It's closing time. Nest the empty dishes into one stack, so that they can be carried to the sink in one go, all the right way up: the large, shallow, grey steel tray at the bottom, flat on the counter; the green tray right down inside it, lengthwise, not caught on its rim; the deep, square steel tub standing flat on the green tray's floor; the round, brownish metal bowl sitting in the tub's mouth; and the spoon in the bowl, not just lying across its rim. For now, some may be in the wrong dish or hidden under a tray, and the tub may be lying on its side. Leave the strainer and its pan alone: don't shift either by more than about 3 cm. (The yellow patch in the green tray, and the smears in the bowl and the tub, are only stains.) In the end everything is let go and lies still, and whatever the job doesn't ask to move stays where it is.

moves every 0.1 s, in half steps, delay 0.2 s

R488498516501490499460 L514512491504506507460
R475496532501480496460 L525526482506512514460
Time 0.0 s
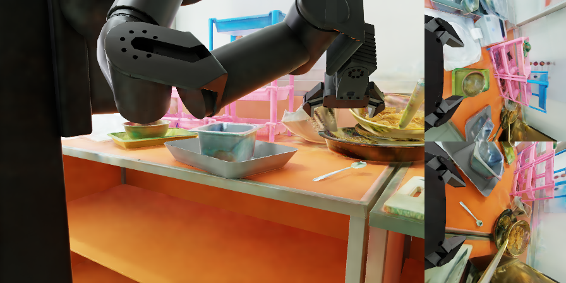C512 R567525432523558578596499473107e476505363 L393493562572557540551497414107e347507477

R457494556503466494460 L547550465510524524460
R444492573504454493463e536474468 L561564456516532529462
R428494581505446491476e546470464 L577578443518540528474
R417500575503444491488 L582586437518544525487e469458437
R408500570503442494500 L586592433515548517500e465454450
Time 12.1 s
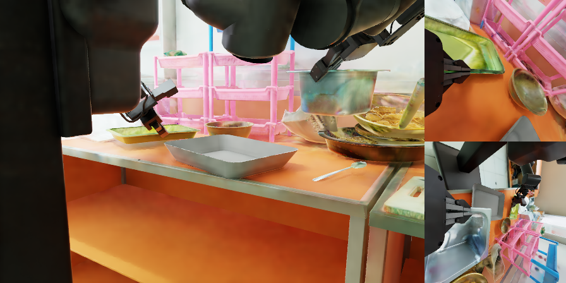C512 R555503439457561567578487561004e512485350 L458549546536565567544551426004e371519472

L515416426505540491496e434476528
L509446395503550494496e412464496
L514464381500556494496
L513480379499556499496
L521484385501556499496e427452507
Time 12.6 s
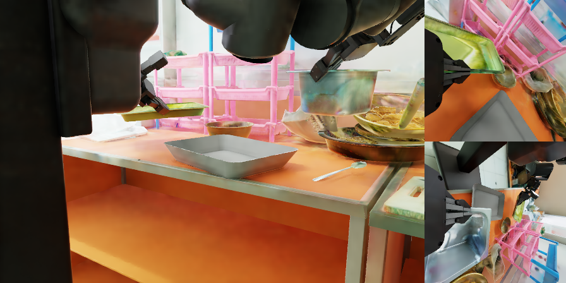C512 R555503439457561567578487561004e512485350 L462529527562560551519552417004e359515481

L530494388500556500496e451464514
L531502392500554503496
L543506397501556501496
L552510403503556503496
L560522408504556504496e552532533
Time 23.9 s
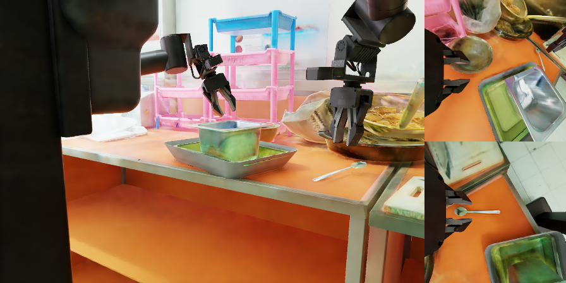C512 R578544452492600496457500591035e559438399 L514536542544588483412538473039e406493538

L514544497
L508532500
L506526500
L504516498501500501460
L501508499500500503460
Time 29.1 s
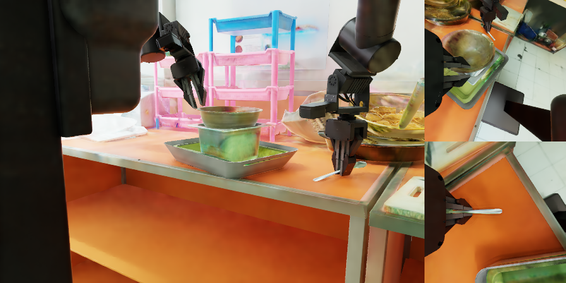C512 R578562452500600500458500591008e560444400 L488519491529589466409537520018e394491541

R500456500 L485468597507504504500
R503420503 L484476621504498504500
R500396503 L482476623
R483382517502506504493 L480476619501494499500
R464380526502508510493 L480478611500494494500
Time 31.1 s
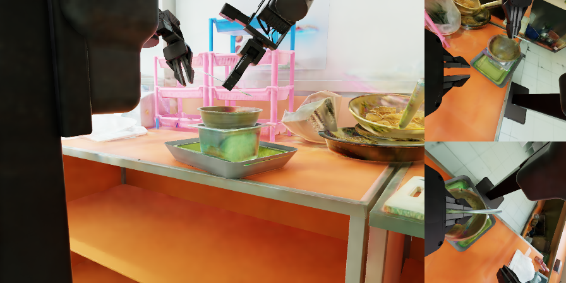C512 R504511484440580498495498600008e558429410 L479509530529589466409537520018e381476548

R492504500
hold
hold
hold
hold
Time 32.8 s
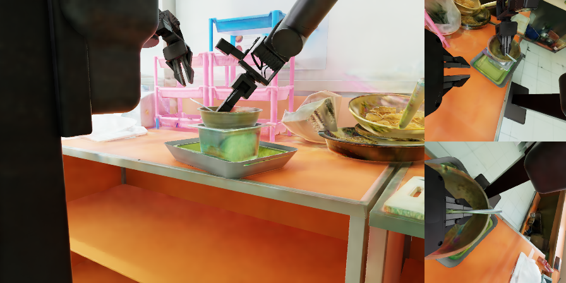C512 R502532485437577497497500600008e560439421 L479509530529589466409537520018e380475548

R501504499500500500513
hold
hold
hold
hold
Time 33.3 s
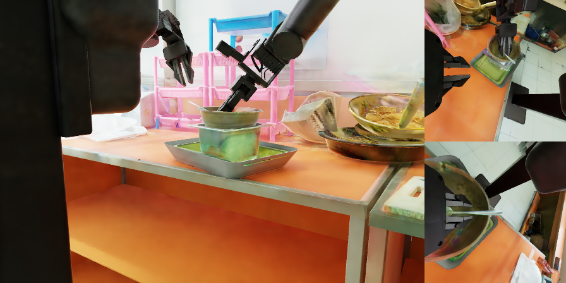C512 R502533485437577497496500600023e560439420 L479509530529589466409537520018e380475548

R506478500
R508456500
R521438507
R534432511
R568430515
R598432519504500501500
R609436516
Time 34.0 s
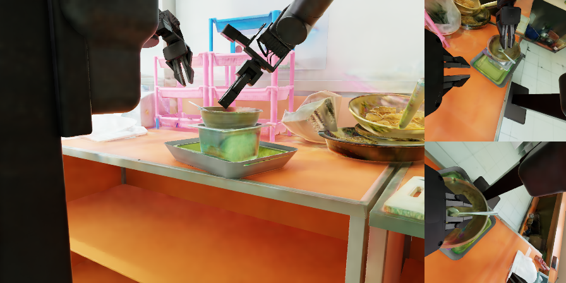C512 R513517486436577496495501600023e560435415 L479509530529589466409537520018e380475548

R605442506
R581454502501504499500
R561466500
R531482499
R510494501
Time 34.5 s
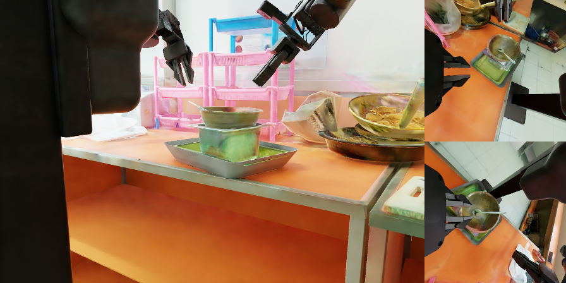C512 R532506486436577497496501600023e560435410 L479509530529589466409537520018e380475548

hold
hold
hold
hold
hold
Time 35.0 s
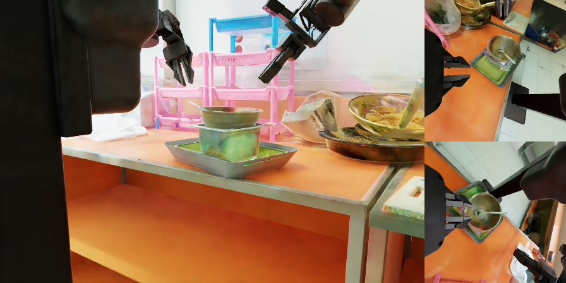C512 R534506486436577497496500600023e560435410 L479509530529589466409537520018e380475548

hold
hold
hold
hold
hold
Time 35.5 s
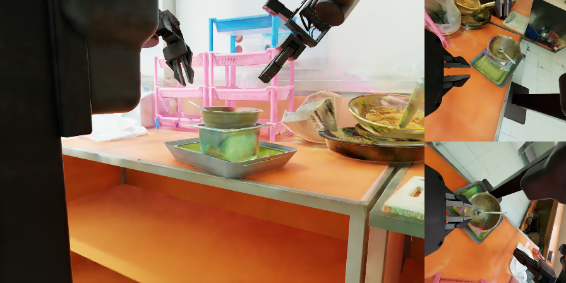C512 R534505486436577498496500600023e560435410 L479509530529589466409537520018e380475548

hold
hold
hold
hold
hold
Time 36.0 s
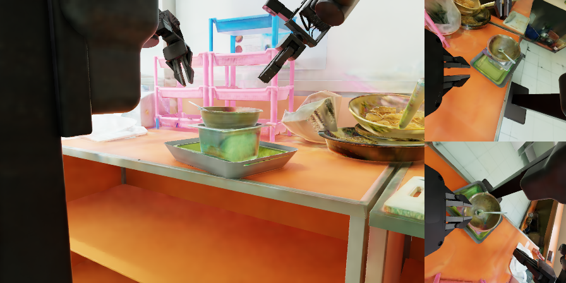C512 R534505486436577498496500600023e560435410 L479509530529589466409537520018e380475548

done
